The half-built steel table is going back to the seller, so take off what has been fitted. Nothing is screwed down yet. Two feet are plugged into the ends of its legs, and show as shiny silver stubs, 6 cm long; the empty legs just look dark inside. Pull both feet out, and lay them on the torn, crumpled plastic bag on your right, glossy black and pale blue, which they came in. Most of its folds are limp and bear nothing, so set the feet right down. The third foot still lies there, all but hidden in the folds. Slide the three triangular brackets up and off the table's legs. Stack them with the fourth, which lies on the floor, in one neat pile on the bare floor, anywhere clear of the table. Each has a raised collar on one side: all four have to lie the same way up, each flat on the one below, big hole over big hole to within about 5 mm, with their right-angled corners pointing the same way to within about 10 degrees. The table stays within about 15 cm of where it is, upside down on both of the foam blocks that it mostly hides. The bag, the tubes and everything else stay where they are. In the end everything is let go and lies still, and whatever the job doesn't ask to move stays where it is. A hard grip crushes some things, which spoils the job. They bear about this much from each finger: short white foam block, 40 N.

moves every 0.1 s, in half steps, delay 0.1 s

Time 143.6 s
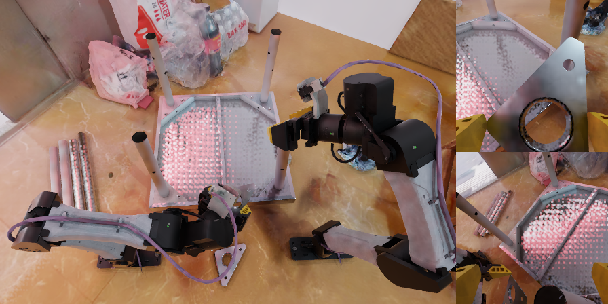C559 R533617338428549549567533566094 L504675312551545573583498444082

R503504503 L488584449471492523490
L486574460478492521490
L479574459478492523490
L474574456478490523490
L478580445474492525490
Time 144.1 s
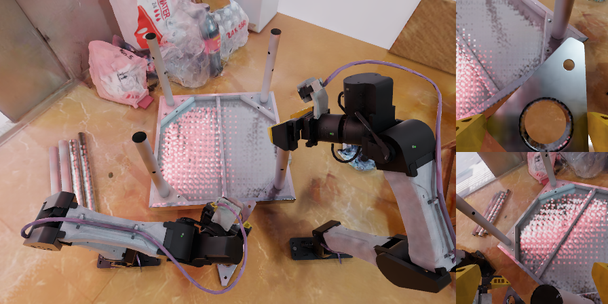C559 R534618339428549549568532566094 L504686303546560566584496445082

L476568457481492523490
L470568457480490525490
L469566453478490526490
L467574442476490526490
L466564456481492526490
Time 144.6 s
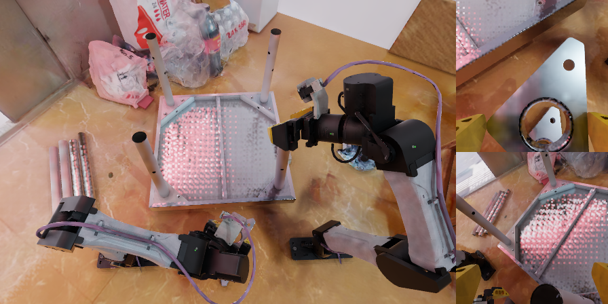C559 R534618338429550549568532566094 L504698290538575554585494448082

L462566461484492526490
L462562464485492524490
L464564465487492525490
L465554474491494524490
L467550486496494520490
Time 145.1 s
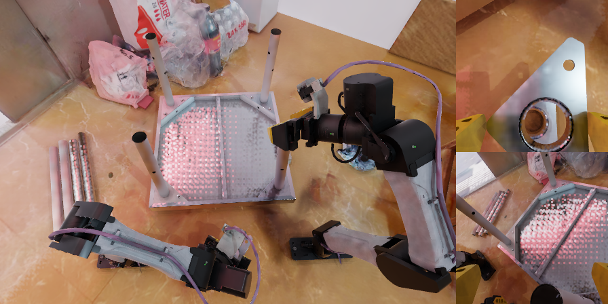C559 R534618338429550549568532566094 L502708281531584544586495450082

L468544497502494517490
L470546501503496515490
L468546504504496517490
L466546506504498517490
L465544508507498516490
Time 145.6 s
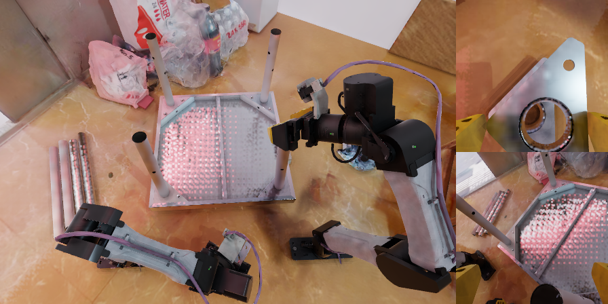C559 R534618338429550549568532566094 L502712279530586542587494451082

L467538509507498516490
L465538510507498516490
L467538512507498516490
L466538513507498516490
L466534513509498518490
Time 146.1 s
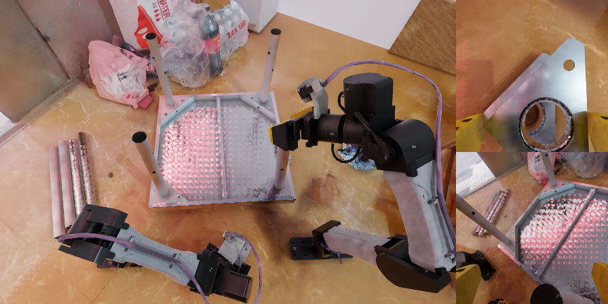C559 R534618338429550549568532566094 L502715279530586541587493451082

L466530513509498518490
L464526512510498516490
L463524513510498516490
L464524515510498516490
L463524516509498518490
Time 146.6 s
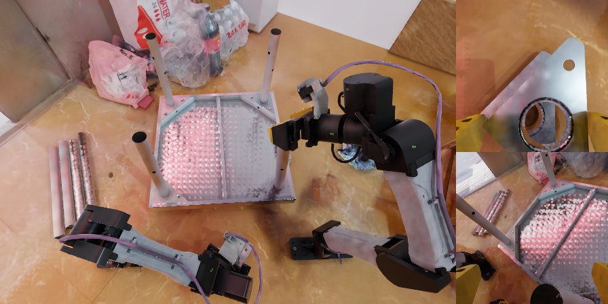C559 R534618338429550549568532566094 L502716278530586541587493451082

L467520514509498515490
L474512512508498512490
L484504510506498508490
L492500506505498504490
L496498505
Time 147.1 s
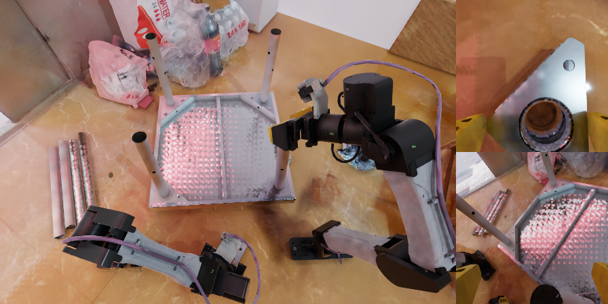C559 R534618339429550549568532566094 L498719280524587543588500452082

L502496501
L503496500
L503498500
L504498498
L504498498
L504498498
L504498498
L504498498
L504498498
L504498498
L504498498
L504498498
L503498500
L503498500
L504502498
L504506498500500497490
L503512497499502494490
L501518498
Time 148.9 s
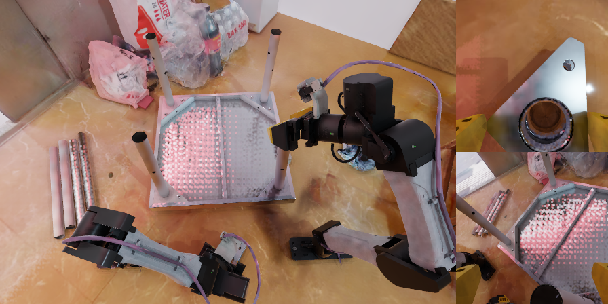C559 R534618339429550549568532566094 L498719280524586544588500452082

L497518500
L493516502
L493512502
L491512505
L489512504
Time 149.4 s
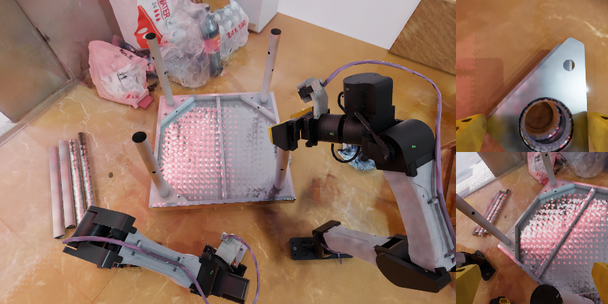C559 R534618339429550549568532566094 L499720279526586543588497452082

L488512505
L491512505
L495508503
hold
hold
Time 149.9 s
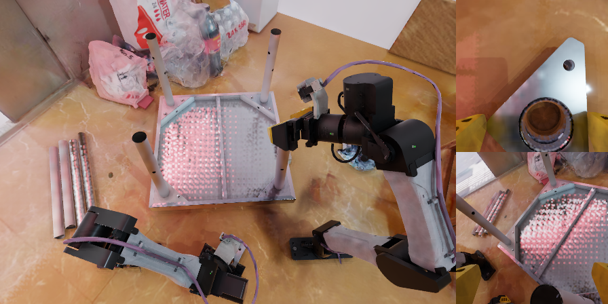C559 R534618339429550549568532566094 L498721280525586544588499452082

hold
hold
hold
L497500500500500500514
L497500500500500500513
L500498500500500500512
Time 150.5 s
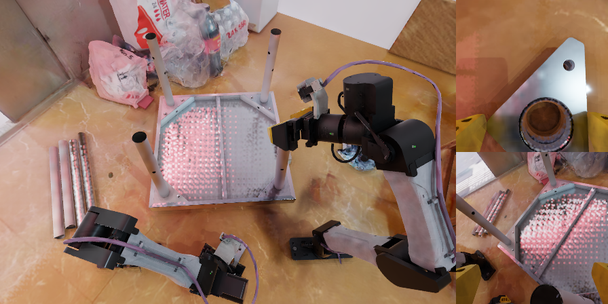C559 R534618339429550549568532566094 L498721280525586544588499452088

hold
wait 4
L501480498
L501462498
L503426497
L503396497
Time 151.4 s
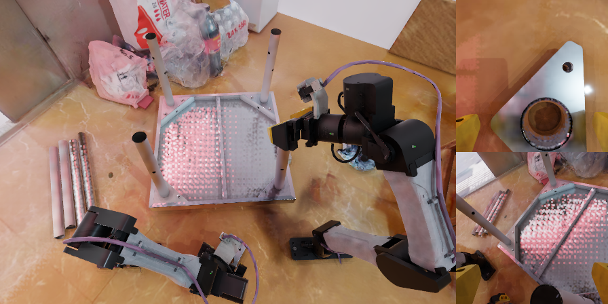C559 R534618339429550549568532566094 L498718280525586545588499452093

L498410499
L487440503
L479478506501500508500
L482494503502500510500
L492494501
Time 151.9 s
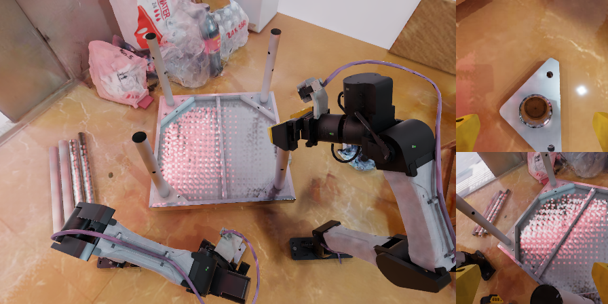C559 R534618339429550549568532566094 L499707280527586544588497452093

L496492499
L500492500
L501492498
L501492498
L501494498
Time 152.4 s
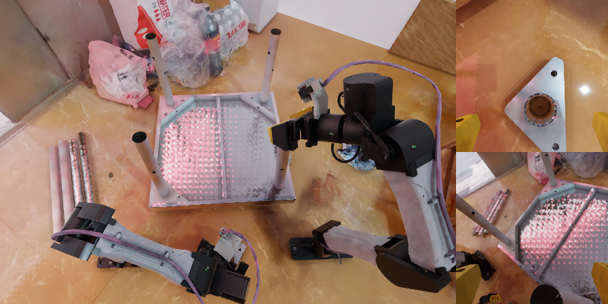C559 R534618339429550549568532566094 L498707280525586545588499452093

hold
hold
hold
hold
hold
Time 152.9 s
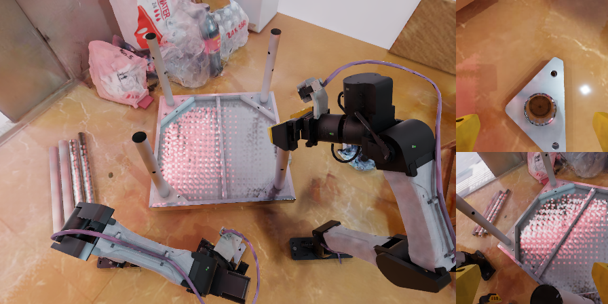C559 R534618339429550549568532566094 L498706280525586545588499452093

hold
hold
hold
hold
hold
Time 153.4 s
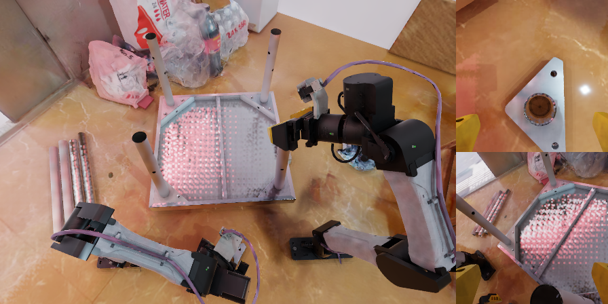C559 R534618339429550549568532566094 L498706280525586545588499452093

hold
hold
hold
hold
hold
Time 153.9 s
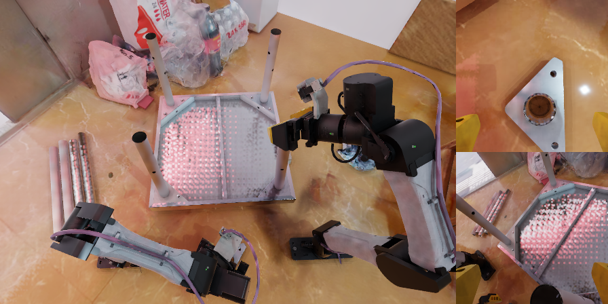C559 R534618339429550549568532566094 L498706280525586545588499452093

done
